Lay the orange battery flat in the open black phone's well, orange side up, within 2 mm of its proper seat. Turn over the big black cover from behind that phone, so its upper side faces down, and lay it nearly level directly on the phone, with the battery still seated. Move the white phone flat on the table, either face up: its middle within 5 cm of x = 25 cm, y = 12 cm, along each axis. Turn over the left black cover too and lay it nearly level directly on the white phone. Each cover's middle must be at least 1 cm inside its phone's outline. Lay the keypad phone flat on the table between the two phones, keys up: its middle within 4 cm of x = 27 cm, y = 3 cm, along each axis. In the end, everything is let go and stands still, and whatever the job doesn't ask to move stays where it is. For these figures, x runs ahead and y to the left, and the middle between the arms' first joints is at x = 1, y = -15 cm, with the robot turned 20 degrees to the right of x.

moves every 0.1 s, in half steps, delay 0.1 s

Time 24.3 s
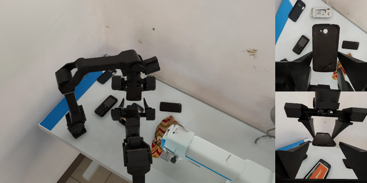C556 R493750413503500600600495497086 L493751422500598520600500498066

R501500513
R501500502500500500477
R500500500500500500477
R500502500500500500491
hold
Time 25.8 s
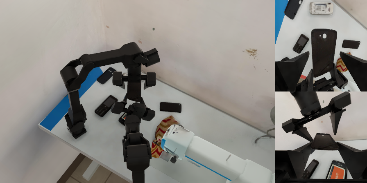C556 R493750415504500600587549497066 L493751426499600504600501497086

R502500499503496628500 L501502506494500501500
R500500500505494629500
R500500500505494629500
R500500500504494627500
R500500500503496628500
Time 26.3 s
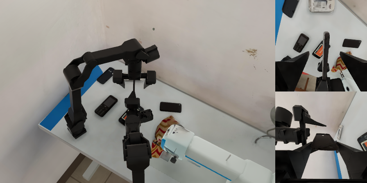C556 R493750415504499600494600501066 L493752427498600499600502497086

R500502500503496628500
R500500500503494628500
R500498500505496629500
R500498500503496614500
R500498500503496597500
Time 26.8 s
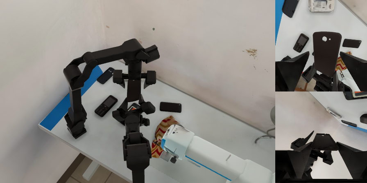C556 R493750415504500600408539504066 L493752427498600499600502497086

R503498501502498555500
R500500500501500522500
hold
hold
hold
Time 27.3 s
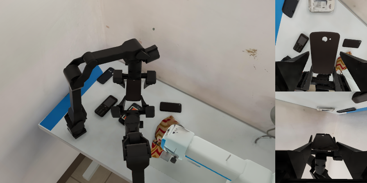C556 R492750415504500600400505504066 L493752427498600499600502497086

hold
L500498500
L497498499503500498500
L497496502
L497498499506502499500
L499498498503502498476
L498498501502500499476
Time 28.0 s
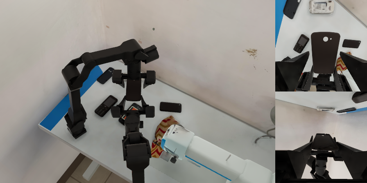C556 R492750415504500600400505504066 L493751427499600502600501496079

L498500501500500500491
hold
hold
hold
R502498499500500500520 L500500500500500500507
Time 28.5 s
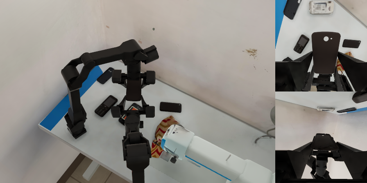C556 R493750415504500600400505504066 L492751427499600502600501496066

R500500500500500500520
R499500487500500500512
R500502472
R496492433 L495510499500506500500
R491482401 L489518497498514501500
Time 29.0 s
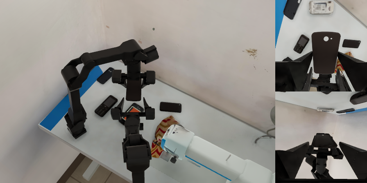C556 R492750410504500600400505504086 L492751427499600503600501496066

R479444399 L469554490498540501500
R471414410 L453584486498564501500
R472404435 L443600482497574502500
R478402455 L446594483498572501500
R490430478 L462564487498548501500
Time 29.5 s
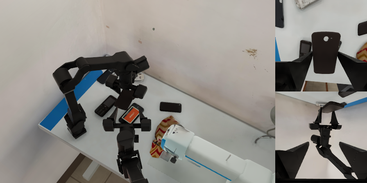C556 R486732390504499600400505504086 L482768424500600500589501454066

R498464492 L481534495500524500500
R502488499 L495510499500506500500
R499494498 L496504498
hold
hold
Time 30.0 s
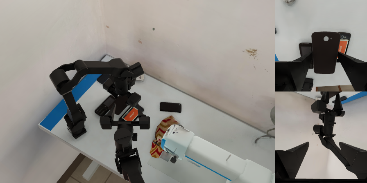C556 R485725388504499600400505504086 L478775423500600500580500440066

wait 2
L511500491
L522500482
L550516462502502499500
L567534447
L554548457
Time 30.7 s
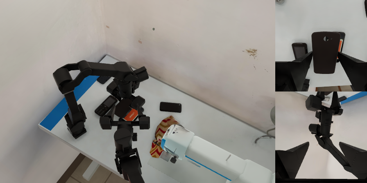C556 R485725388504499600400505504086 L485777417500600500579500439066

L529552478502500499500
L509538495
L502518499
L500504500500500500514
L500500500500500500508
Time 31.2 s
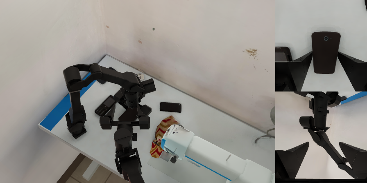C556 R485725388504499600400505504086 L490785413500600501579500438069

hold
hold
hold
hold
hold
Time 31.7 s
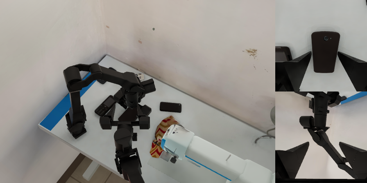C556 R485725388504499600400505504086 L490785413500600501579500438074

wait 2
L500484500
L500470500
L501452506502502499500
L499444510502504499500
L493462543503522494506
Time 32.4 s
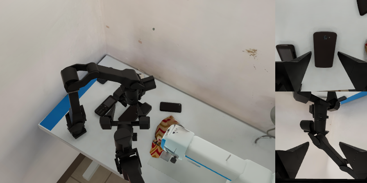C556 R485725388504499600400505504086 L490779414500600501578501438074

L483486575505538488506
L476498611507556484500
L474498626508564482500
L473498636510568481500
L474498635511568480500
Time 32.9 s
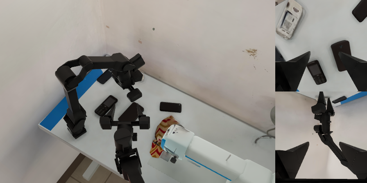C556 R485725388504499600400505504086 L485775437514599502547496412080

L475498628510566481500
L476498622508562482500
L483500586506544487500
L490500554505528493500
L499500522501512497500
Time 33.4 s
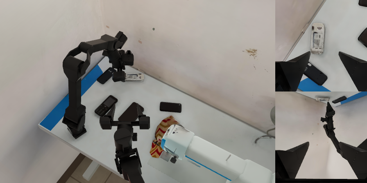C556 R485725388504499600400505504086 L480776466530596498499498400080

L500498507
hold
hold
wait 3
L514522501502502499500
L525542504503504498500
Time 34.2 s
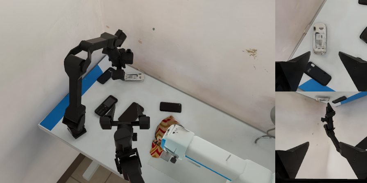C556 R485725388504499600400505504086 L481776467530595497496498400080

L522554501
L510554501
L503534501
L500516500
L500504500502500499465
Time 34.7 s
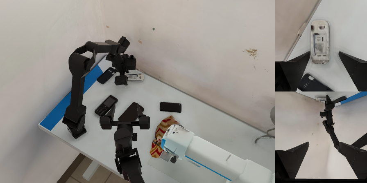C556 R485725388504499600400505504086 L484786467531595498495499400080

L499502498500500500465
L499500498500500500480
hold
L500500500500500500495
L500500500500500500495
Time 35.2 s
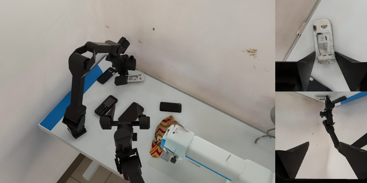C556 R485725388504499600400505504086 L484787467531595498495500400050

L497488502500500500505
L493478500
L486460499502498499500
L476450495500496500500
L456466472500480500500
L439488450499466498500
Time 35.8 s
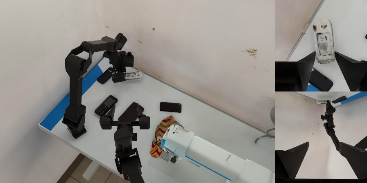C556 R485725388504499600400505504086 L479778465531595500499500400050

L414506427499450498500
L401506417499442498500
L393508412500438500500
L394506413500436500500
L396506412500438500500
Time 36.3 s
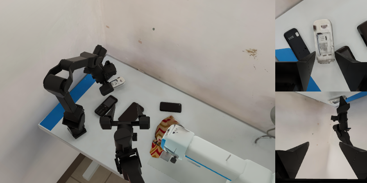C556 R485725388504499600400505504086 L457779447529595513542500409050

L395508411499438498500
L409506423499448498500
L426506436500458500500
L458502464500476500500
L482502485500490500500
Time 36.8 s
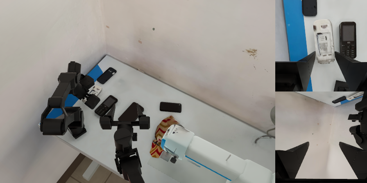C556 R485725388504499600400505504086 L435779429520595524578499437050

hold
hold
hold
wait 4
L499518498500510500500
L495536496501522502500
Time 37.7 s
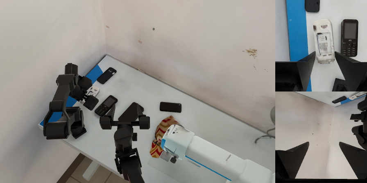C556 R485725388504499600400505504086 L434781428520595524578499438050

L495538496501518502500
L499528498500508500500
L502516499
L500506500
L500502500500500500514
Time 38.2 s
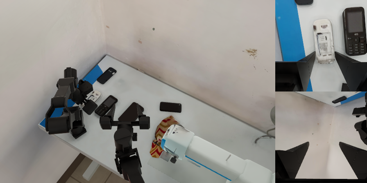C556 R485725388504499600400505504086 L433786427522595523572500431050

L500500500500500500506
hold
L500500500500500500495
hold
hold
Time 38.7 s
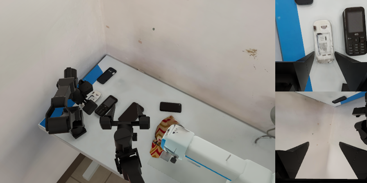C556 R485725388504499600400505504086 L433787427522595523572500431056

hold
L500484500
L500468500
L502450503498498501500
L504444507
L521460541496498505524
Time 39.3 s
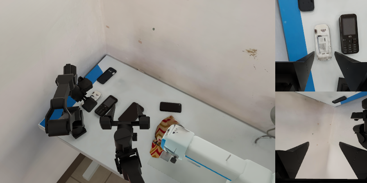C556 R485725388504499600400505504086 L434780428522595522573499431056

L536484567492496509524
L553494599487494514512
L562492614483492514500
L568492622481492515500
L567494620481492515500
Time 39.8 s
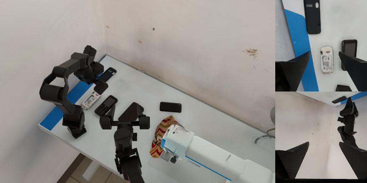C556 R485725388504499600400505504086 L445776448512599512575499434080

L562494614483494514500
L558494608485494513500
L540496574490496510500
L525498543494498506500
L508500518
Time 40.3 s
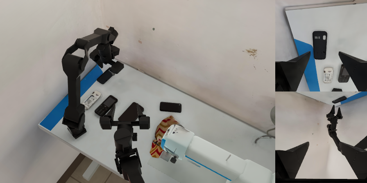C556 R485725388504499600400505504086 L459775473500600498578499438080

L502498508
hold
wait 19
R501502502500498500486 L500520500502500499500
R500500500500498500486 L499540498505500497500
L498558497
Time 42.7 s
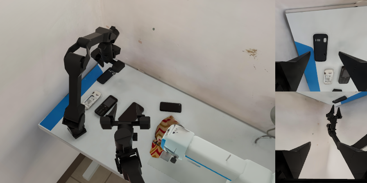C556 R486725388504499600400505504071 L459778473500600499578499438080

R500500500500500500505 L499562498
L500542500
L500522500
L500506500
L499504498
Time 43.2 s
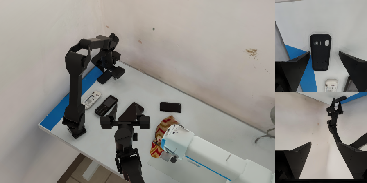C556 R486725388504499600400505504073 L459787473501600500578499438080

L499502498500500500465
L499502498500500500465
L499502498498500501480
hold
hold
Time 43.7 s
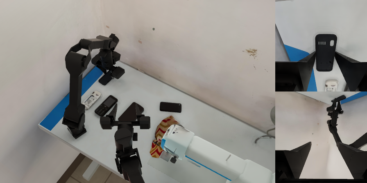C556 R486725388504499600400505504073 L459788473501600500579499438049

hold
L499490498500500500506
L499478498
L507456492500496500500
L512440484500494500500
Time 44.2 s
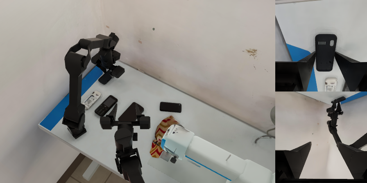C556 R486725388504499600400505504073 L459783473501600500579499438049

R502506508 L534438455500482500500
R506514515 L551444429500472500500
R520542542496500500500 L567444408498462501500
R530568568495498499500 L570442402498460501500
R531586570495496499500 L573440398499458498500
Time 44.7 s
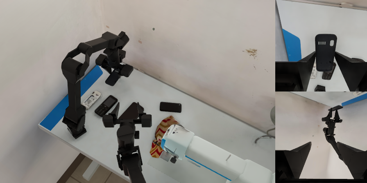C556 R489733396504502600400506504073 L472768455500600500591500459049

R526592561 L573440398499460498500
R513580534 L572440401500460500500
R505562513 L572440401498460501500
R501534502 L558450420499466498500
R500514500 L545462437500474500500
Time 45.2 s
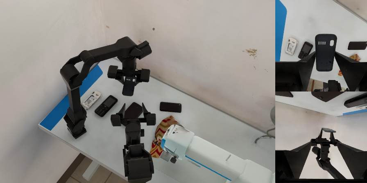C556 R493750404502502600400506502073 L490754431499600500600501492049

L523480468500486500500
L509492488
hold
hold
hold
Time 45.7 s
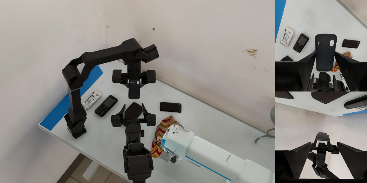C556 R493751404502503600400506502073 L493751427499600500600501498049

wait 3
R501500506
R503498512
R501498534
R500498551503498501500
R502496555
R501498550504498500500
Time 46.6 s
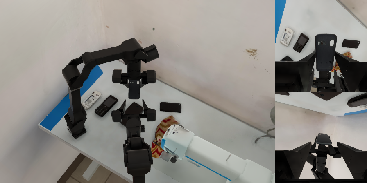C556 R493751411502502600400506502073 L493751427499600500600501498049

R500500532
R501498513
R499498503501500502473
R499500503501500502472
R501500502500500500487
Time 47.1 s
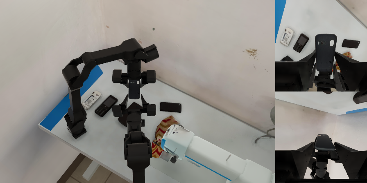C556 R493751416501500600400505501054 L493751427499600500600501498049

hold
hold
hold
R500500500500500500507 L500500500500500500523
L500500500500500500523
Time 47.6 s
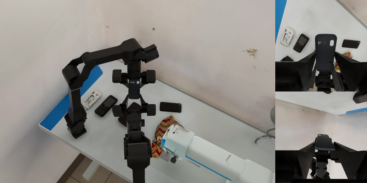C556 R493751417501500600400505501049 L493751427499600500600501498054

R500500500500502484500 L500500500500500500513
R500500500499502470500
R500500500500502428500 L501500502
R500500500501504393500 L502502503502500499500
R500498500500504373500 L502502503
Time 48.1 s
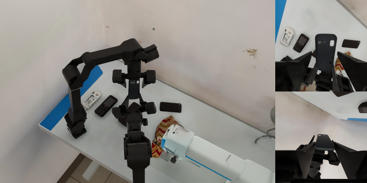C556 R493751417501500600407538501049 L493751427499600500600501498072

R500500500498504374500
R500498500500504373500
R500500500499504371500
R500498500499504371500
R500498500500504373500
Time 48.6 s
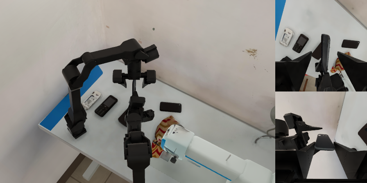C556 R493751417501501600505600499049 L493751428500600501600500498072

R500498500500504373500
R500498500500504373500
R500498500499504371500
R500500500499504371500
R500498500501504386500
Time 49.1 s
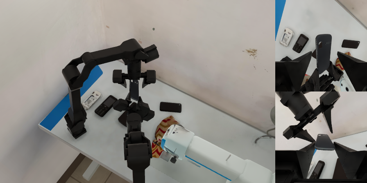C556 R493751417501501600587549499049 L493751428500600501600500498072

R500496500501502402500
R500500500500502444500
R500500500500500479500
hold
hold
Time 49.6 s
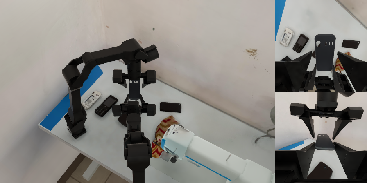C556 R493751417501500600600495499049 L493751428500600501600500498072

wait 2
L501502502501498502500
hold
L501504502502496503500
L501502502502496503500
L500502500502496503473
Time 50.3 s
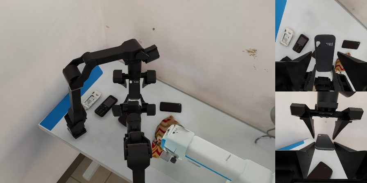C556 R493751417501500600600495499049 L493752428498600502600502499072

L500500500501498502473
L500500500500500500487
hold
hold
hold
R500500500500500500523 L501500502500500500506
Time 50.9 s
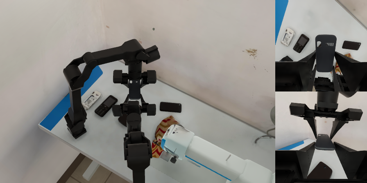C556 R493751417501500600600495499049 L493752428497600502600503500049

R502498499500500500523
R501500486500500500514
R500502472
R498478437 L490506499500502500500
R495448408 L483512498498508501500
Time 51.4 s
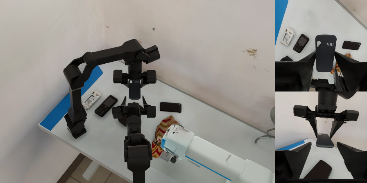C556 R493749412501500600600495499072 L493752428497600502600503500049

R492440414 L446530499498524501500
R487446434 L414544499499538498500
R488468459 L388558498497548499500
R489494474 L382562497497552499500
R496502489 L378566497497554499500
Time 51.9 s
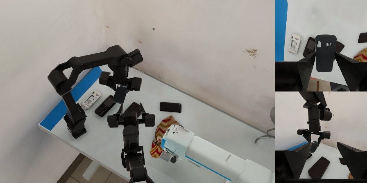C556 R490738396501500600600495499072 L474761428499600501596501473049

R497500495 L381564498499554498500
L404552498500542500500
L429538497500532500500
L462518499500516500500
L486508499500506500500
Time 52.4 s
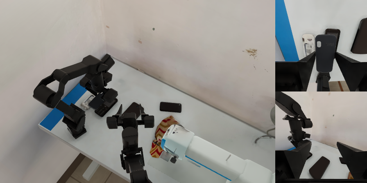C556 R490737395501500600600495499072 L451774427501600500580499440049

hold
hold
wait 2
L485500511
L471502522
L452532537500502504500
